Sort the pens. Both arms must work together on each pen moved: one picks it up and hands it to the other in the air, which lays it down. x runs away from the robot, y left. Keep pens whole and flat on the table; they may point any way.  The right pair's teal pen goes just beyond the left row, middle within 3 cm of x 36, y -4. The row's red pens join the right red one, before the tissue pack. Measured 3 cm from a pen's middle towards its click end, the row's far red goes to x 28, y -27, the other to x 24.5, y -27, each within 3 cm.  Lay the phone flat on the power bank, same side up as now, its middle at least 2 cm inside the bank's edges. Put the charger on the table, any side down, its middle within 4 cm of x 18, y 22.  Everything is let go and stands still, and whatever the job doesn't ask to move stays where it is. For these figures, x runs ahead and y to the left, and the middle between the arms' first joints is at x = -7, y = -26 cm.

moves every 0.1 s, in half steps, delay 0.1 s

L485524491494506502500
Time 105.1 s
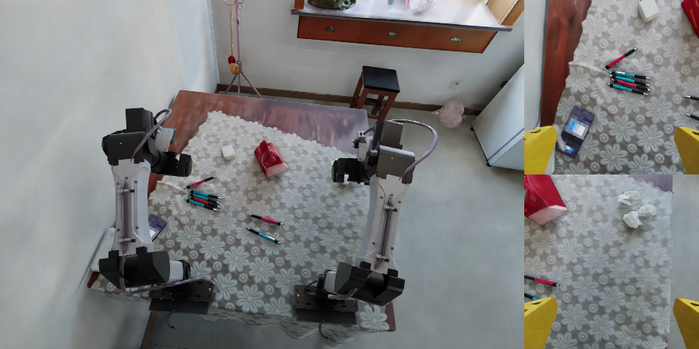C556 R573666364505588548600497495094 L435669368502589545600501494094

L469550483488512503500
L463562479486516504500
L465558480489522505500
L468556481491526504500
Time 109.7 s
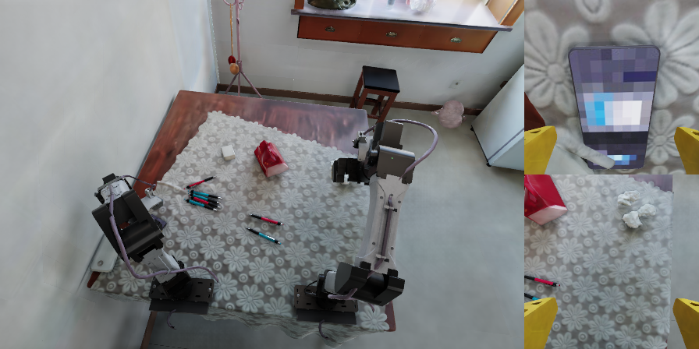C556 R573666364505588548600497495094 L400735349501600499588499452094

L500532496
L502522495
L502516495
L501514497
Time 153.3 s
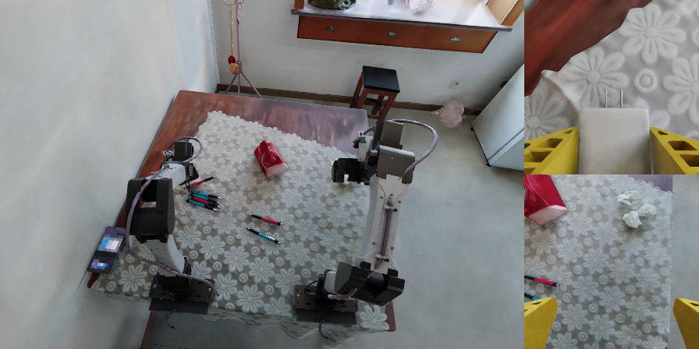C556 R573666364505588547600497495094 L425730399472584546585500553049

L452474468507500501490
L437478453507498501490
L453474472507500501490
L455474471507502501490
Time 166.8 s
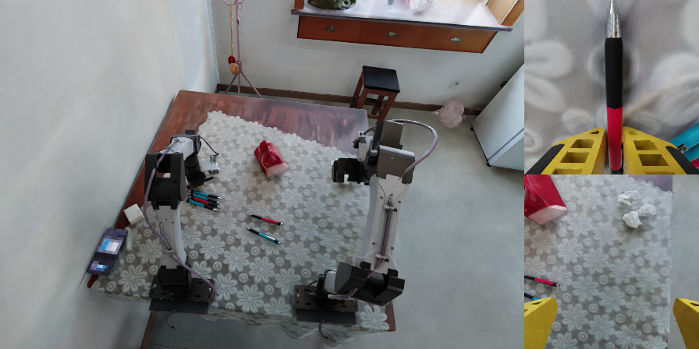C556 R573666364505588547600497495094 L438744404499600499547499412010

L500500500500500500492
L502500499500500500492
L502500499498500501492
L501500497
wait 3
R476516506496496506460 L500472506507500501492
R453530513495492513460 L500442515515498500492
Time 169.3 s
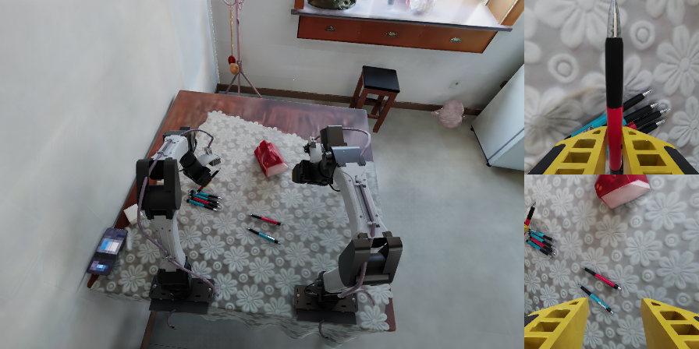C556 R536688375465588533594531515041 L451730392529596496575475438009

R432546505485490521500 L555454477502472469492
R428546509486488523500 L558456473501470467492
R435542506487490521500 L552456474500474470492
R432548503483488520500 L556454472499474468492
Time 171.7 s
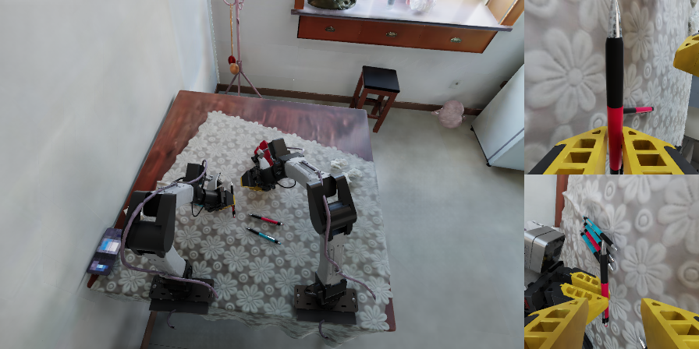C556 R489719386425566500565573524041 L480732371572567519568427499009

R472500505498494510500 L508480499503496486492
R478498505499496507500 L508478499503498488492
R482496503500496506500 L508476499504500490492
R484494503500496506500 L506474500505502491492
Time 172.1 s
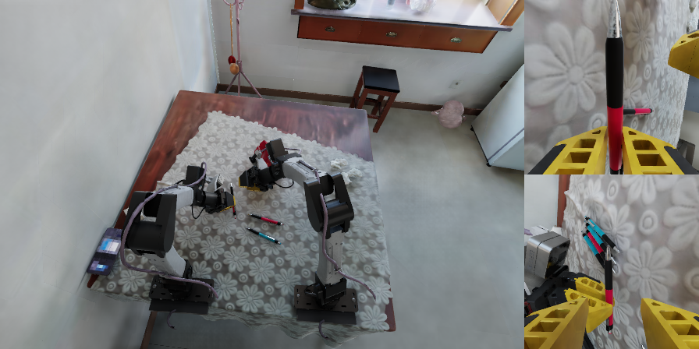C556 R487720386424565499563574523041 L480732371573565521567425502009

R484494503500496506500 L506474500507502491492
R486496502500496504500 L506474500507502491492
R486496502 L506476500507502491492
R486496502 L507474501508504492492
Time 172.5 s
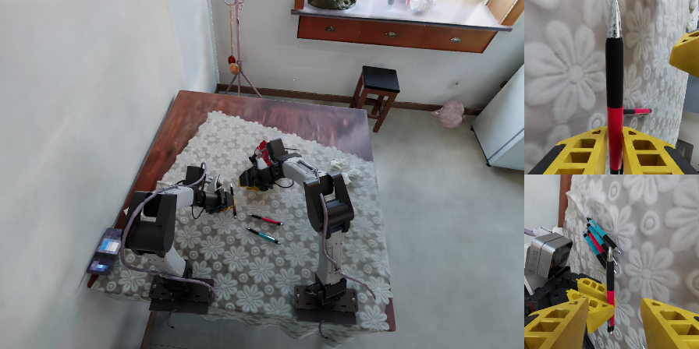C556 R487720386424564499562574524041 L481732371573565521566425503009

R486496502 L505474502508504492492
R486496502 L505474502508504492492
R489498500 L505474502508504492492
R494498500 L505474502508504492492
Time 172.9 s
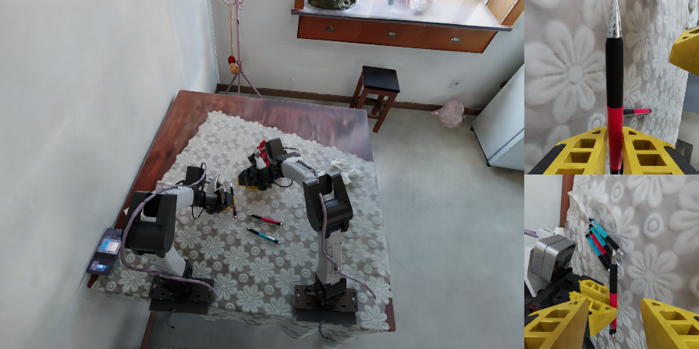C556 R486719387423564498562575524041 L481732371573565521566425503009

L505474502508504492492
L503476503507502495492
L503480503507502497492
L501488502
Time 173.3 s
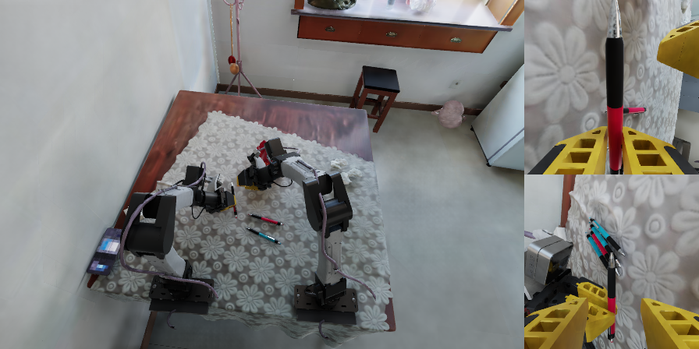C556 R486719387423564498561575525041 L482730371575563521564423501009

L501494502
L501494502
L498496501
L499496503
L499496503
L498496501
L499496503
L501496502
L500496500
L498496501
R487510499 L500498500
R473518498499500503500 L502500499500500500492
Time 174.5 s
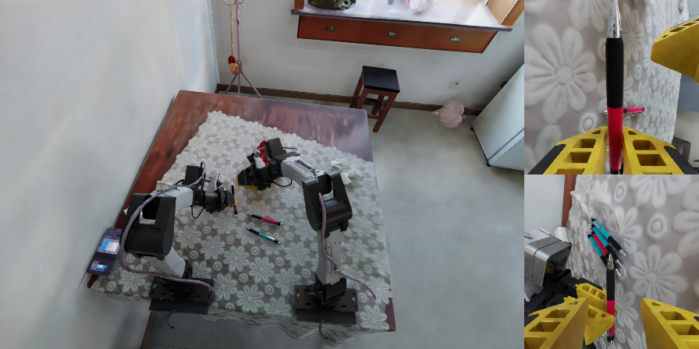C556 R485719387422563498561576525041 L482730371575562521564423500009

R478516499
R479518496
R481518497
R479520496
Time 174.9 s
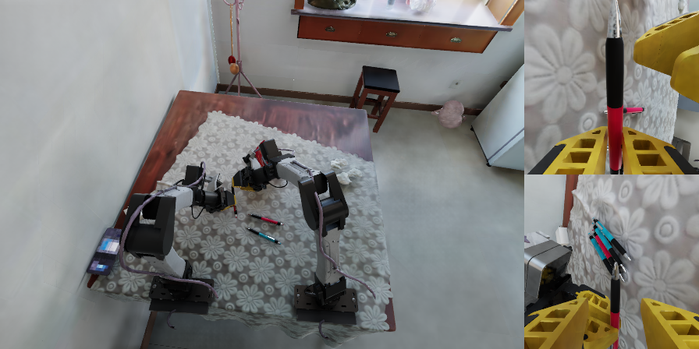C556 R481721387421562497559576525041 L482730371575562521564423500009

R487520495
R492520497
R496520500
R493522499
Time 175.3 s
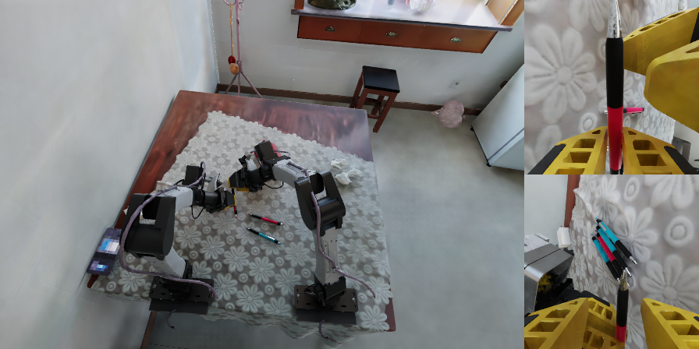C556 R477722386421561496558577525041 L482730371575562521564423500009

R491524499499502498500
R491524499
R495522498
R499516498
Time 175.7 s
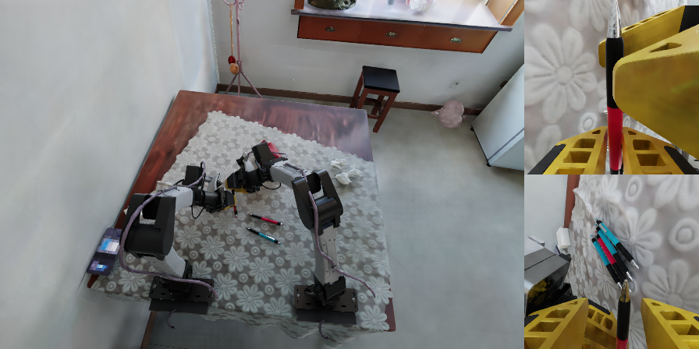C556 R475724386421561496558578525041 L482730371575562521564423500009

R504512500
R507512501
R507512501
R507512501
R507512501
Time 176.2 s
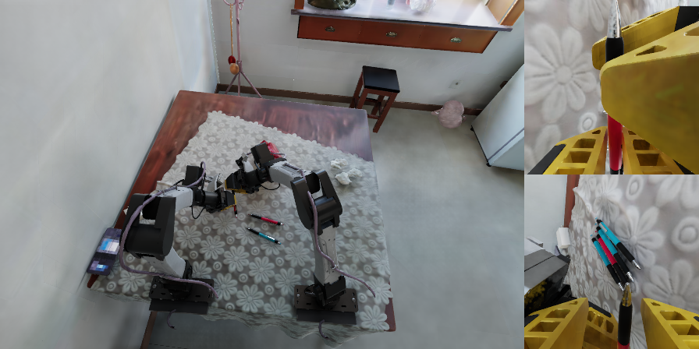C556 R474724386420560496558578525041 L482730371575562521564423500009

R506512500
R507512497
R507510497
R505510496
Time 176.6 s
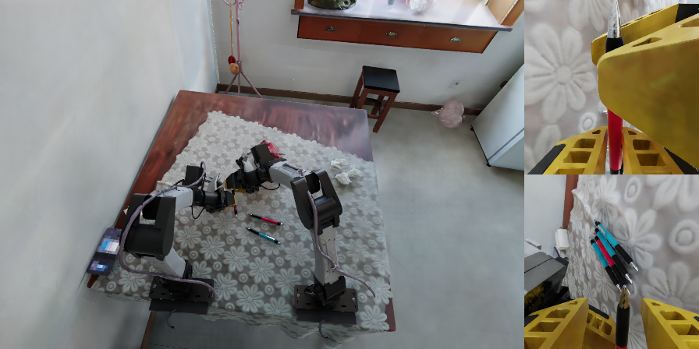C556 R474724386421561497558577525041 L482730371575562521564423500009

R505508496
R505508496
R505508496
R505508496
R505508496
R505508496
R505508496
R505506496
R504504498
hold
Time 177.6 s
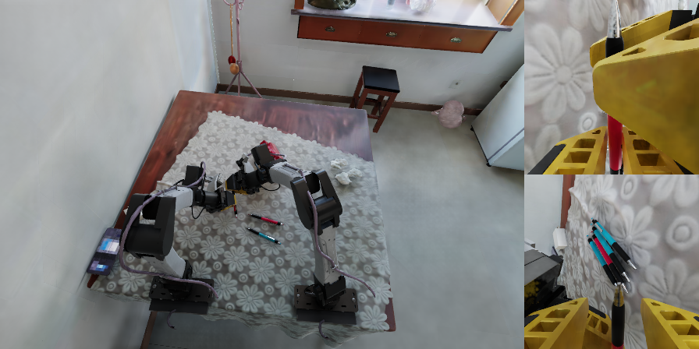C556 R475726386421562497559577524041 L482730371575562521564423500009

hold
hold
R501500502500500500460
R501500502500500500460
R500500500500500500484
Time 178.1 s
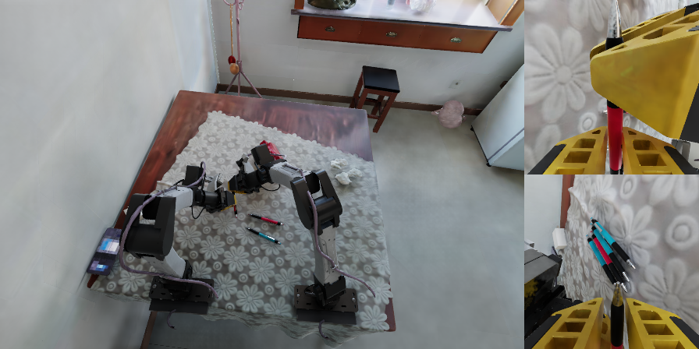C556 R475726386422562497559577524013 L482730371575562522564423500009

R497496499501500502491
R499496498501500502491
R499496498501500502491
R499496498
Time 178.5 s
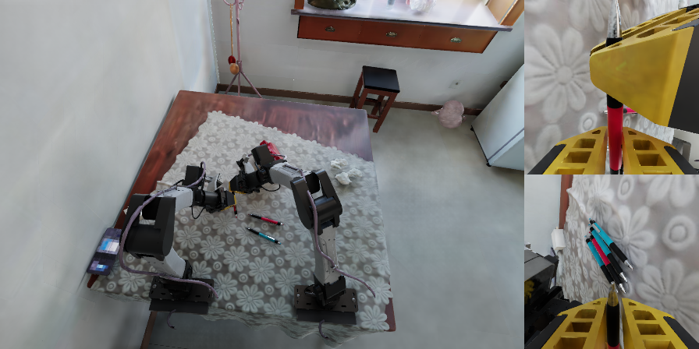C556 R475726386421562497559577524009 L482730371575562522564423500009

R500494500
R500494500
R500494500
R500494500
R500494500
R500494500
R500494500
R500496500
R500496500
R500496500
R500496500
R500496500
R500496500
R500496500
R500496500
R500496500
R500496500
R500496500
R499496498
R499496498
R500496500
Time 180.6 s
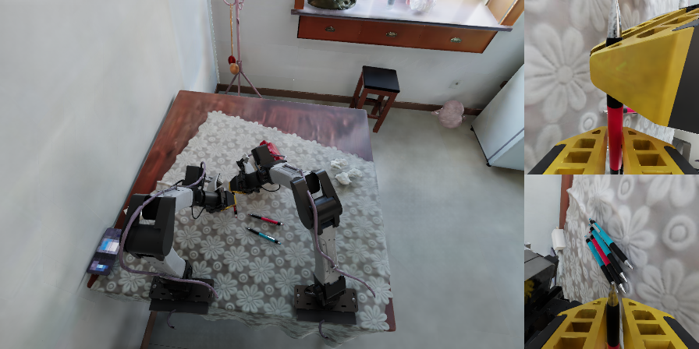C556 R475726386421562497559577524009 L482730371575562522564423500009

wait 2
R500496500
R500496500 L501498502500500500528
R499496498 L501498502500500500528
R500496500 L499500503500500500518
R498496501 L497502503
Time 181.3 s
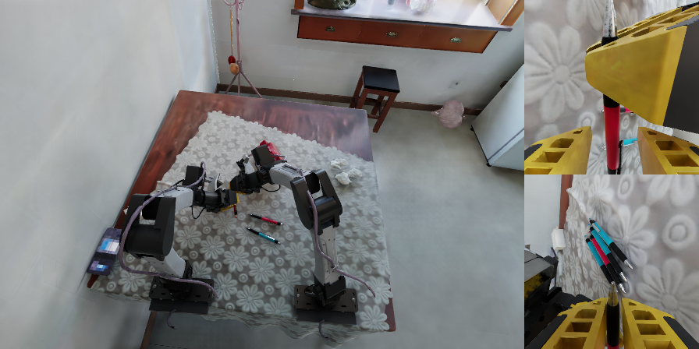C556 R475726386421562497559577524009 L482730370576562521563422500036

R498494501 L497502503
R498494501 L495502504
R514486503506492493491 L468490502495490509500
R529480503509482485491 L442476501490480513500
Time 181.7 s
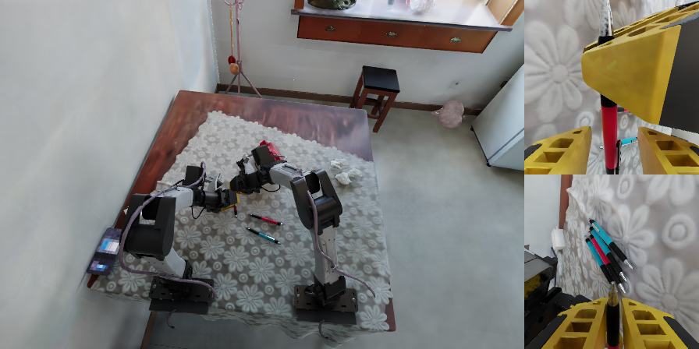C556 R476727385422562496560577523009 L482730369576562520563422501036

R523470514517482489491 L442468512497482512500
R516466537533476490491 L443468535501474519500
R518480532532470482491 L445482534493468525500
R514490529534464477491 L440494532485458530500
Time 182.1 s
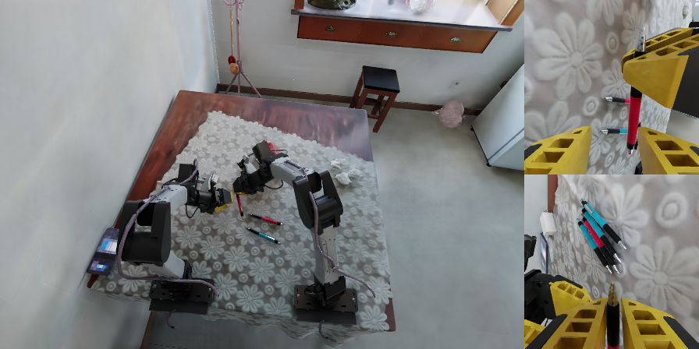C556 R480725382429569489564571528009 L477726368573565520565425512036

R513506531535462474491 L437496535481452532500
R514524527531460470491 L436498538479450533500
R512530523528460469491 L436500538477448533500
R507528523528458469491 L438502537477448533500
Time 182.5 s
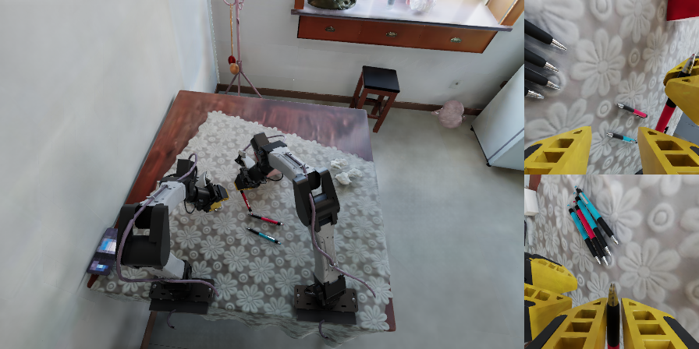C556 R483722384440579486567558547009 L471725370561576524569435532036

R506526519528456469491 L437504535477446533500
R506526519528456469491 L437508531475446534500
R506528519528458469491 L439514530474446535500
R508530518525458468491 L440516528471448534500
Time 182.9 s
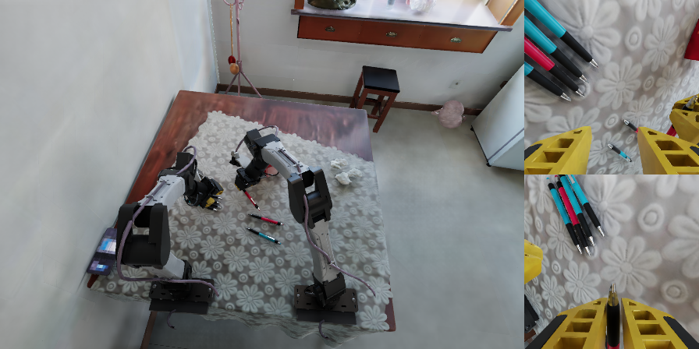C556 R485724385456589485563542565009 L465724374545585526567448554036

R510532518525458466491 L440516528472448536500
R510534518525458466491 L440516528474448535500
R511536517522458465491 L440516528476448536500
R511540517521460463491 L437520526476448536500
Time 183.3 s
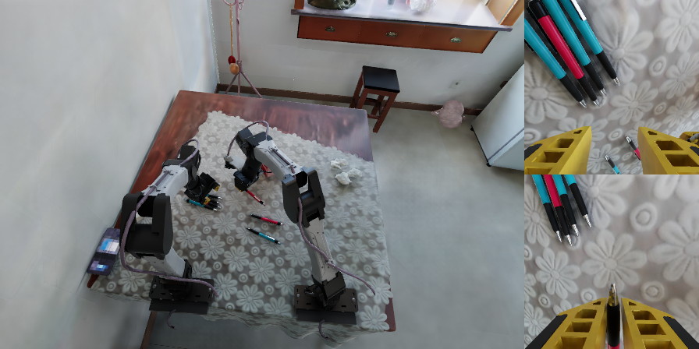C556 R486726386473596489555525580009 L460726376530593520559466573036

R511544517521460463491 L437522526474448537500
R513552516520462465491 L442538522477452533500
R513554514517466469491 L448546520485460530500
R512554512512470473491 L453548513486468528500
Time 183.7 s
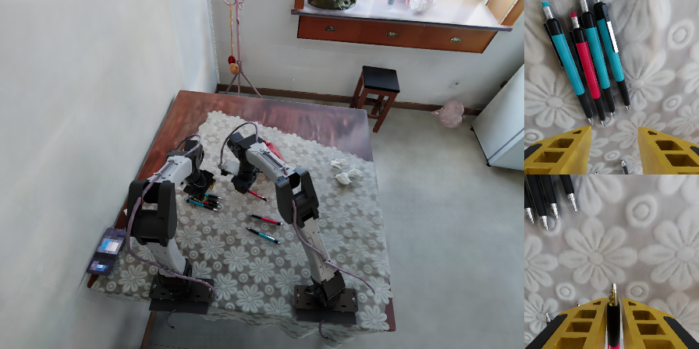C556 R488730387489599496542509590009 L455730379516598511545483588036

R512552508508478477491 L462534514493476525500
R512558502503484481491 L469516513498484520500
R508558499500488485491 L473504514501488517500
R507558497497492488491 L474502511502490514500
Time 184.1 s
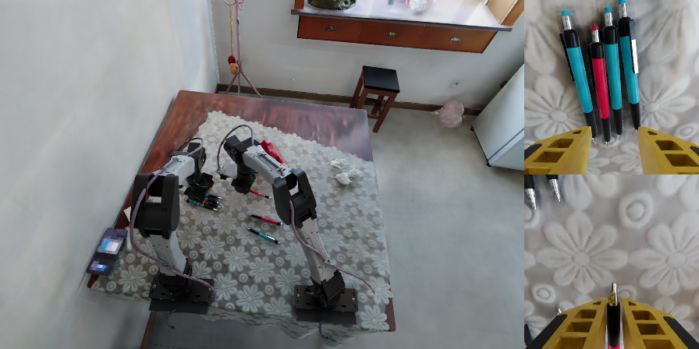C556 R489734389497600501534500594009 L453734379510599507538490592036

R505554496496492491491 L477502512502492514500
R504552494496492491491 L476502510502494514500
R504552494496492491491 L476502510502494514500
R504552494496494491491 L476502510502494514500
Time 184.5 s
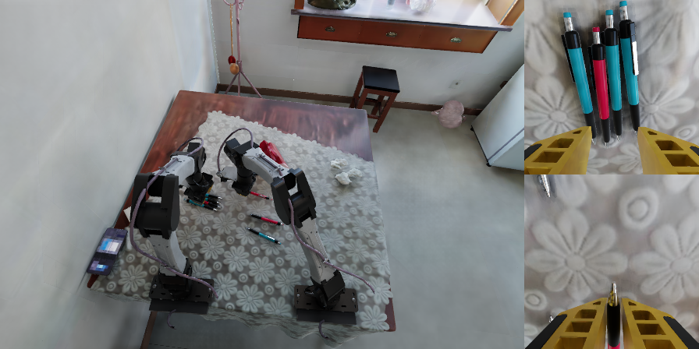C556 R489737389497600502533499594009 L453734380510599507537490592036

R503550492496494491491 L478502509501494513500
R503544492496494491491 L478502509501494513500
R501538493496494491491 L478502509501494513500
R502534495494494492491 L478502509501494513500
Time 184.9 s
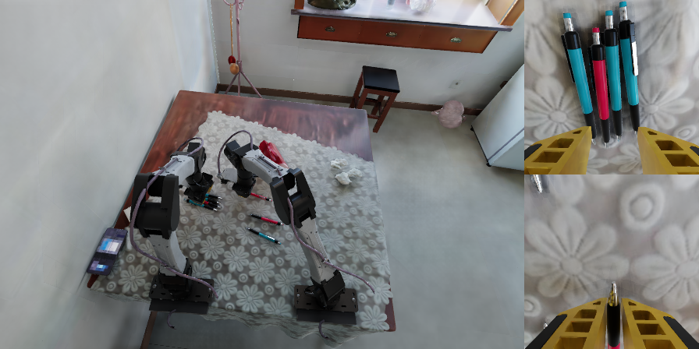C556 R489740389498600502533498595009 L453734380509599507537490592036

R502534495494494492491 L478502509501494513500
R500532496497494493491 L480502509501494513500
R501528497497494493491 L483502507499496509500
R501526497497494493491 L489502505500498506500
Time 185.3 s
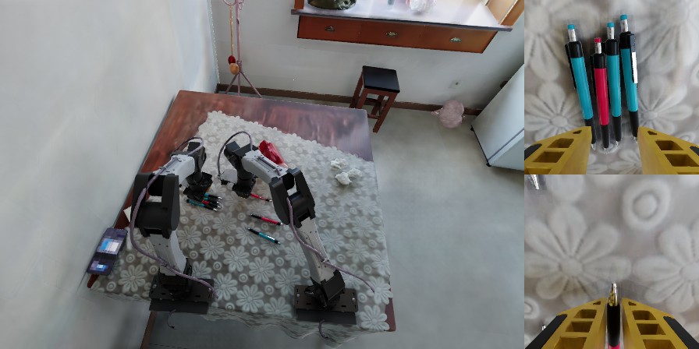C556 R490741389499600502532499595009 L451735380506600508535491593036

R501526497497494493491 L492502501
R501526497498496494491 L494502500
R501526497498496494491 L496502500
R500526496497496493491 L496502500
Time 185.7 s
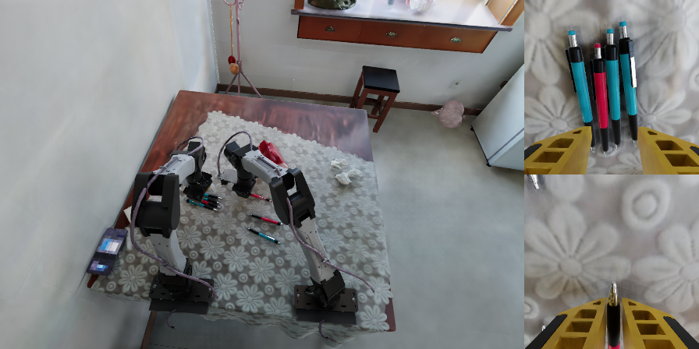C556 R490741389499600502532499595009 L451735381504600508535491593036

R500526496497496493491 L496502500
R500526496497496493491 L496502500
R500526496495496493491 L496502500
R500526496495496493491
R497520499498496496491
R496512502
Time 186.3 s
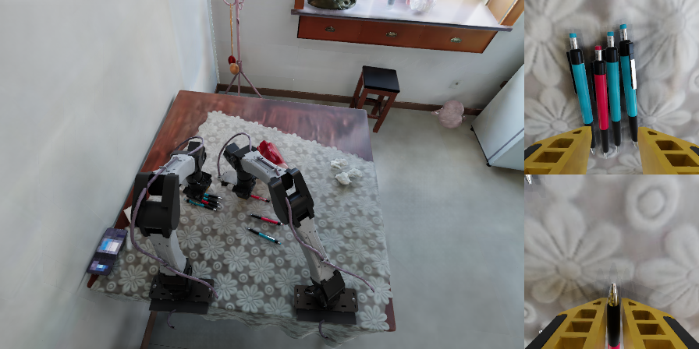C556 R490743388500600501532499595009 L450735381503600508535491593036

R498510501
R500510500
R500510500
R500510500
R500510500
R500510500
R498510501
R497508499
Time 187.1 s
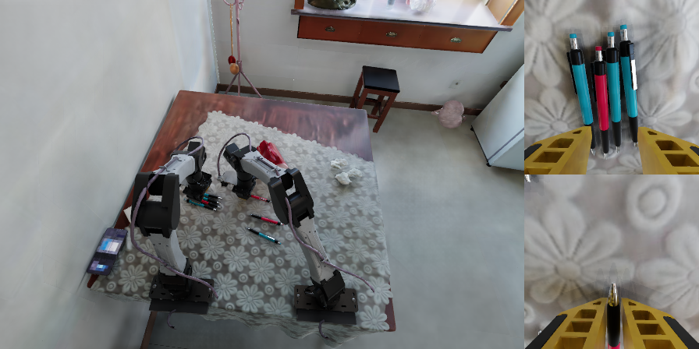C556 R490743388501600501531499595009 L450735381503600508535491593036

R497508499
R498504501
R498504501
R499504503
R499504503499500498514
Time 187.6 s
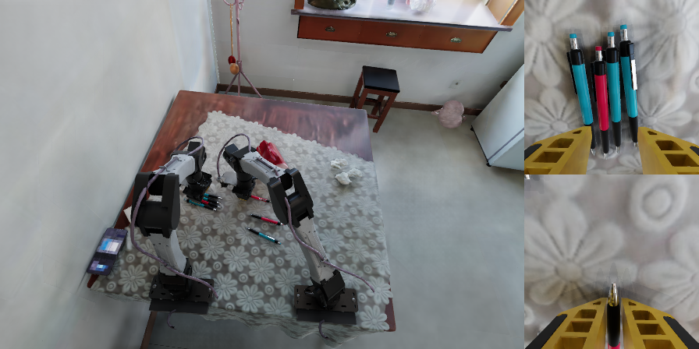C556 R490743388501600501530499595009 L450735381503600508535491593036

R499504503499500498513
R499504503500500500510
R497500503
hold
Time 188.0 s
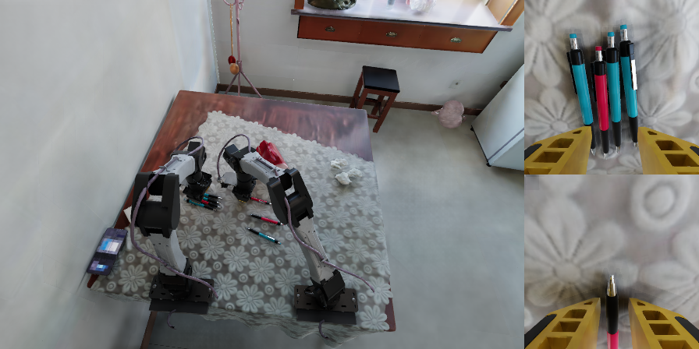C556 R490744388502600500530499595021 L450735381503600508535491593036

hold
R494470507506500504500 L498512496496500502477
R490442513512500508500 L497522493494500500477
R490436513513500510500 L496522491494498500489
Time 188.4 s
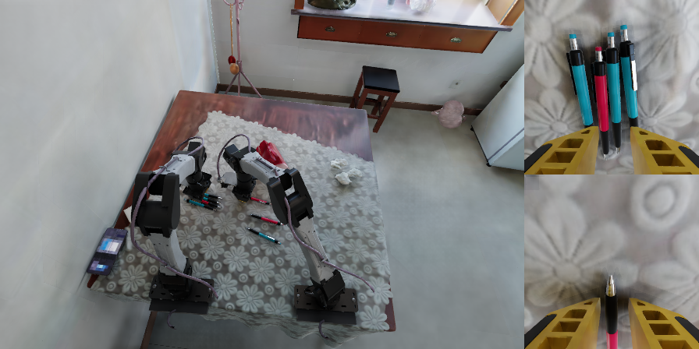C556 R490744388502600500530499595021 L450736381503600507535492593019

R488416514513500510500 L498520490494498500500
R490406513513500510500 L497518488494500500500
R489404515513500510500 L496520486492498501500
R489408515513500510500 L496518486492498501500
